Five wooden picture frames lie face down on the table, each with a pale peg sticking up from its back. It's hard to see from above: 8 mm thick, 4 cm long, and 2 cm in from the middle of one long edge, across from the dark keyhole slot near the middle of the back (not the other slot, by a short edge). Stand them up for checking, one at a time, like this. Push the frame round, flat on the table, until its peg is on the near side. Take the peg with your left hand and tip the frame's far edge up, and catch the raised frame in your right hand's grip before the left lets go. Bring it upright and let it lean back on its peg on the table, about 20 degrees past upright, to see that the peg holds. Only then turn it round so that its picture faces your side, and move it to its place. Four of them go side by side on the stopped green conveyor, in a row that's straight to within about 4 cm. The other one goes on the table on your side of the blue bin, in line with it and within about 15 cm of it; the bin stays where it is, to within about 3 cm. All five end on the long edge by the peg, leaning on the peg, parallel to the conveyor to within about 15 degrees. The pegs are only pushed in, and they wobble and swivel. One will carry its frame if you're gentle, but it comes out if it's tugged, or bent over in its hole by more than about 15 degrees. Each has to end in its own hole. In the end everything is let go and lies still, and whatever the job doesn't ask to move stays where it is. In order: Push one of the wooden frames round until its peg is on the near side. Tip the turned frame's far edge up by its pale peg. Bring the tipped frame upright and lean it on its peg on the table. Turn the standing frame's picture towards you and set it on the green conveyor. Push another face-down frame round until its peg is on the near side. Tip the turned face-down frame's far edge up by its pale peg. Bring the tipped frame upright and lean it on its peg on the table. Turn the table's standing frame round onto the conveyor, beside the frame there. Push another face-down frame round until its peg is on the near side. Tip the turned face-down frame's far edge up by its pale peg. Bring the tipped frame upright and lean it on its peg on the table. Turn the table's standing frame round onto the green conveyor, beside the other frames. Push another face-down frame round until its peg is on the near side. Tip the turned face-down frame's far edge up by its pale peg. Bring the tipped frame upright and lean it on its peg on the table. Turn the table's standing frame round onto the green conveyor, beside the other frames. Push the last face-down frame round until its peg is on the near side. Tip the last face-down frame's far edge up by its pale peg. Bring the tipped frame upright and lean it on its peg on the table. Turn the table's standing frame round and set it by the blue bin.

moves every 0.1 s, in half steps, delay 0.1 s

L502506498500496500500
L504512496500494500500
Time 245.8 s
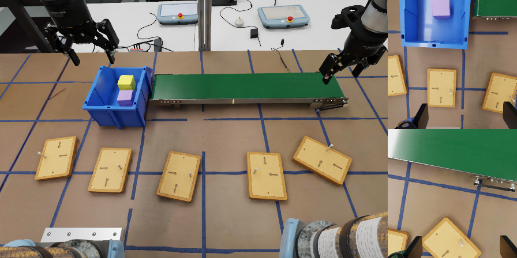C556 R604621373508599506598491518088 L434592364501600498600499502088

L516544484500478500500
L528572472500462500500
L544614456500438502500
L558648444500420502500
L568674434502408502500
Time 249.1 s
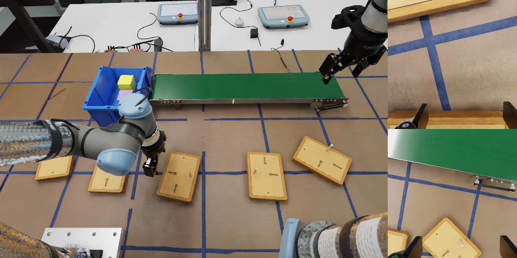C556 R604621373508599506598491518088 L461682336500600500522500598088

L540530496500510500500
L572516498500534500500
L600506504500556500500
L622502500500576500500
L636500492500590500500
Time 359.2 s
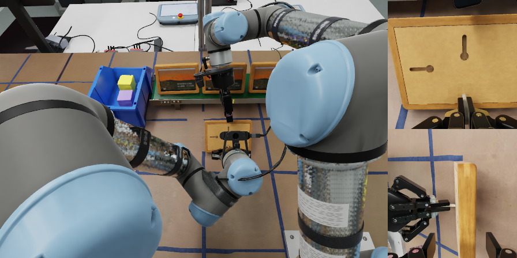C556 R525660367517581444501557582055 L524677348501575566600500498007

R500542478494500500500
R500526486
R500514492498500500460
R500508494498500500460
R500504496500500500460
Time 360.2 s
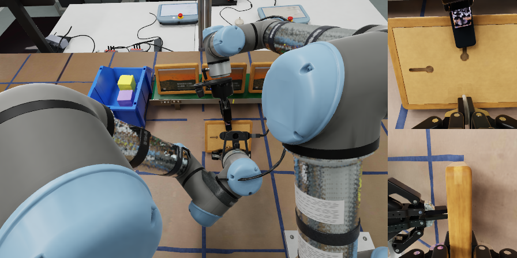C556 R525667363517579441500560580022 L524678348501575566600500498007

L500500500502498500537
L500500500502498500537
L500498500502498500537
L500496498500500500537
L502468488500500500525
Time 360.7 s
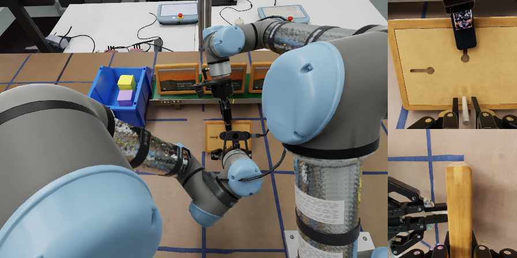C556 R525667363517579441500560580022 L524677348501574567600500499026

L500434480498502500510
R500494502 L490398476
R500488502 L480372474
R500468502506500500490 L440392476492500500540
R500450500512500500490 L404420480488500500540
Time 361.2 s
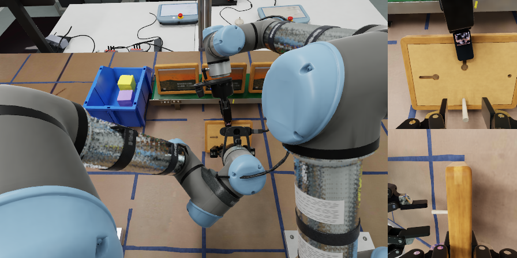C556 R525666363517579441500560580022 L523667346501574567600500499044

R500440494530500500490 L356452484482500500540
R500434490546500500490 L322476486480500500540
R500444484566500500490 L296490486476500500530
R500456480580500500490 L282498484476502500515
R500470476588500500490 L276500482474502500500
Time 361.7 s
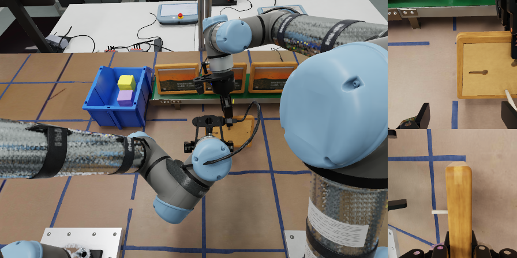C556 R525658362517588456500545589022 L502659344500580560600500499084

R500480474594500500490 L274502480474502500500
R500490472596500500490 L272502478474502500500
R500494472598500500490 L272504478474500500500
R500498474592500500490 L272504476474500500500
R500498476584500500490 L274504476474500500500
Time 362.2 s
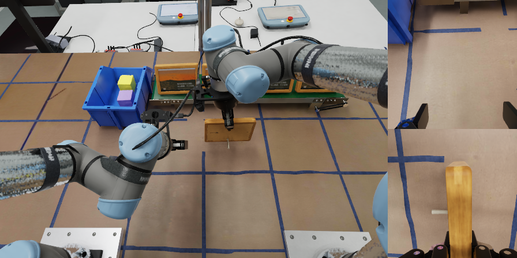C556 R525655359518598502500498600022 L467658342500587549600501499088

R502500480566500500490 L274504474474500498500
R502502484550500500490 L274504474476502498500
R502514488532500502490 L276504472476502498500
R502526492520500502490 L276504472476502498500
R500536496512500500490 L276504472476500498500
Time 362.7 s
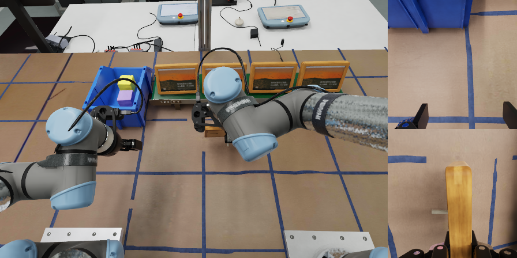C556 R525656356518592534500466594022 L432659340500593537600501499088

R500544498 L276504470476500498500
R500544500 L274502470476500498500
R500540500 L274500472476500498500
R502530500 L272500470476500498500
R502520500 L272500470474502498500
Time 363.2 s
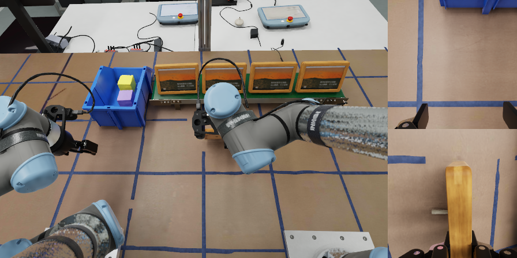C556 R525661356518591537500462593022 L397659336500597524600501499088

R502512500 L272500468474502498500
R500508500 L272500468474502498500
R500506500498500500523 L272502466474500498500
R500504500498500500523 L272502466476500498500
R500502500500500500523 L286502468478500498500
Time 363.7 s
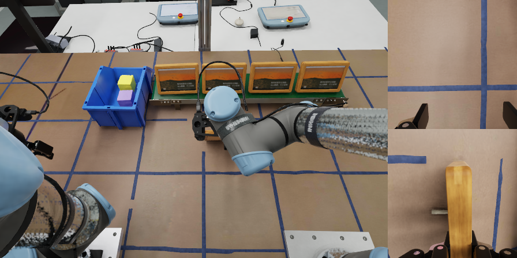C556 R525663356518591537500462593022 L363659332500599511600500498088

R500500500500500500523 L302502470480500498500
R500498500500500500516 L348502476484500500500
L388502480488500500500
L430502488492500500500
L460502492
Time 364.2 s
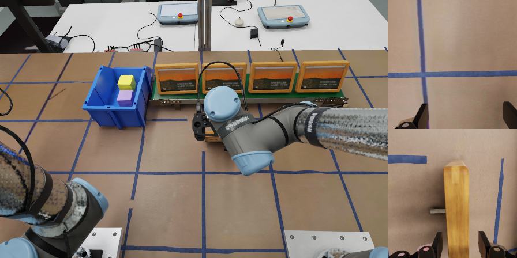C556 R525664356518591537500462593045 L336659328500600501600500498088

L480500496
L492500498
hold
hold
hold
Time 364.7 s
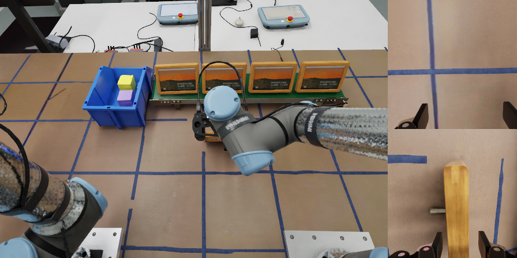C556 R525663356518591537500462593045 L332659327500600499600500498088

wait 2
R500502500500500500460
R500502498500500500460
R500502498500500500460
R500502496
R500502496500500500469
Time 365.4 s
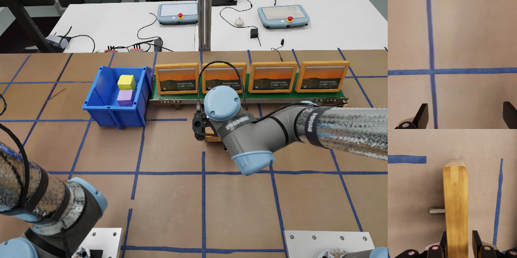C556 R525663356518591537500462593027 L332659327500600500600500498088

R500500496500500500478
R500474496500500500478
R500450496500502500478
R488424496498510506490
R476406498498518510490
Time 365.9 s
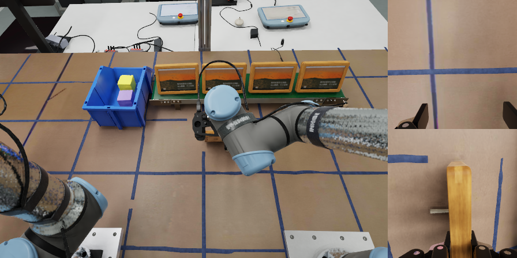C556 R525661355518591537500462593023 L332659327500600500600500498088

R436420492496548524490
R400438486494576536490
R356462480490612548490
R324478476486636556490
R304490472480656556490
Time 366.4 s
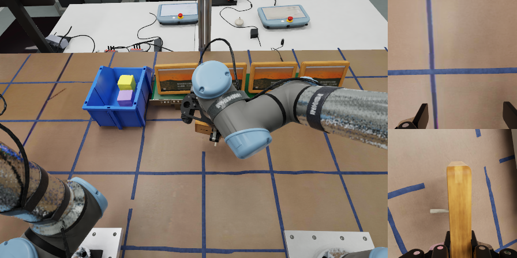C556 R514651353514594530532467589022 L332659327500600500600500498088

R290496468476668554490
R280498466472678548490
R272498464466686542490
R262500464462694534490
R252500462456702528490
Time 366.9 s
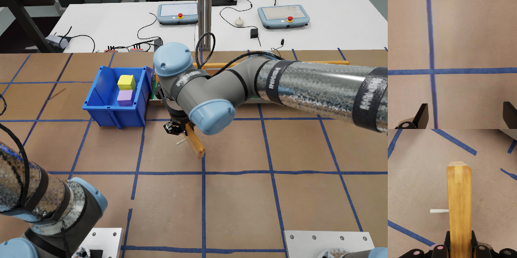C556 R487650349506599512590490543022 L332659327500600500600500498088

R244500464452710520490
R236500468446716512490
R230500488440722502490
R222500508434726494490
R220502522430726484490
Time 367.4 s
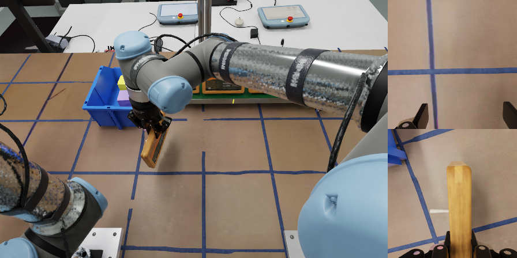C556 R458650346496600492594501465022 L332659327500600500600500498088

R220506534424726474490
R246524530428704470490
R272540522432682468490
R322552514444644472490
R370562506456606478490
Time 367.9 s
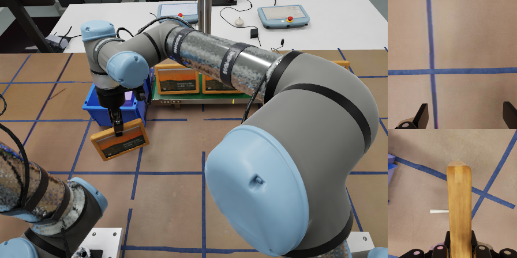C556 R427651349487595472536478409022 L332659327500600500600500498088

R416554500470568484490
R454540500484536490490
R476524500492518496490
R488512500496508498490
R494506500
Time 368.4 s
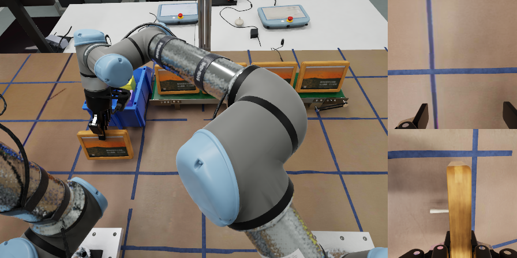C556 R414658350482591463499462407022 L332659327500600500600500498088

R498504500
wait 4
R500504500
R500508500
R500518500
R500526500
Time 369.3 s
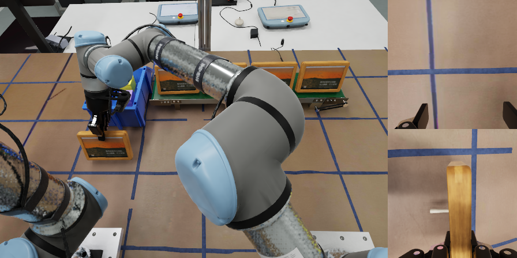C556 R414659350482591463498462408022 L332659327500600500600500498088

R500528500
R500526500
R502518500
R502512500
R502506500500500500523
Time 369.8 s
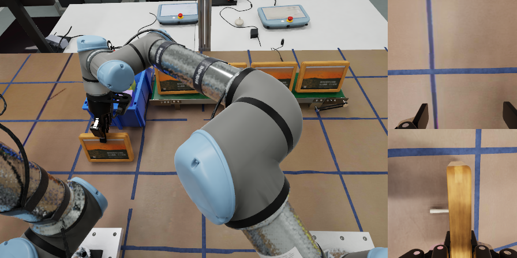C556 R414662350482591463498462408022 L332659327500600500600500498088

R500504500500500500523
R500502500500500500523
R500500500500500500523
R506480508500500500516
R510458516
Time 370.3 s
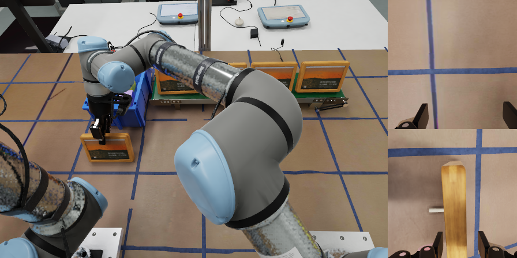C556 R414663350482591463498462408045 L332659327500600500600500498088

R516430526
R520406536
R530400510
R538404484
R576402456
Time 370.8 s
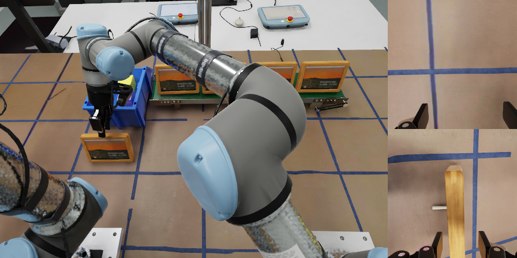C556 R416654353482591462498461408045 L332659327500600500600500498088

R612402438
R642404438
R660406444
R638424458
R612442470
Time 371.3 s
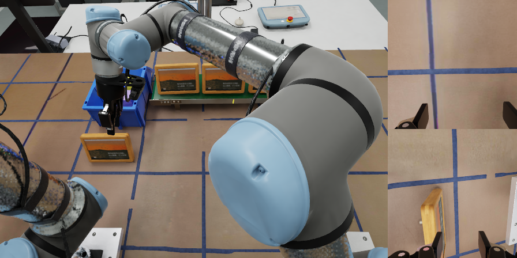C556 R433640345482591462498461408045 L332659327500600500600500498088

R572462480
R544476490
R522486494
R512490498
R506492500
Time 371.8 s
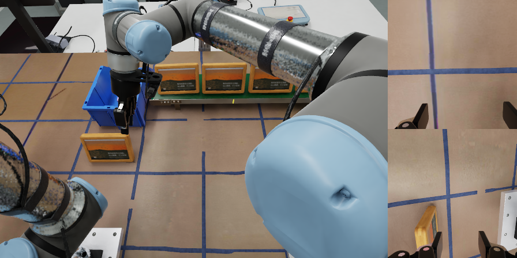C556 R444635342482591462498461408045 L332659327500600500600500498088

R502494500
R502494500
hold
hold
hold
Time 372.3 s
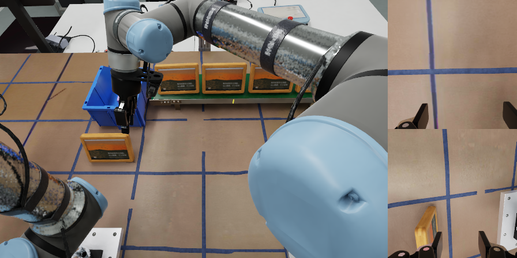C556 R444634342482591463498462408045 L332659327500600500600500498088

hold
hold
hold
hold
hold
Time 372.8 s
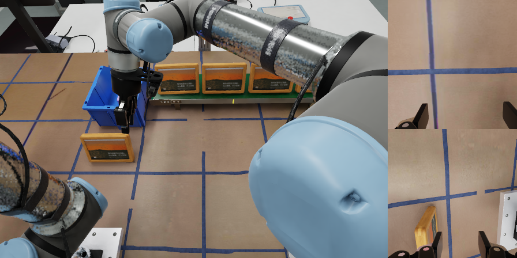C556 R444633342482591463498462408045 L332659327500600500600500498088

hold
hold
hold
hold
hold
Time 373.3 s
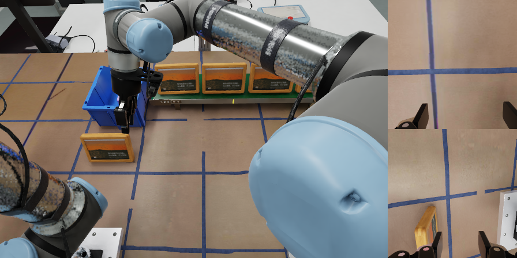C556 R444633342482591463498462408045 L332659327500600500600500498088

hold
hold
hold
hold
hold
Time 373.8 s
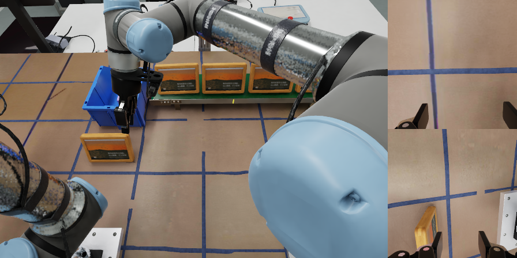C556 R444633342482591463498462408045 L332659327500600500600500498088

done
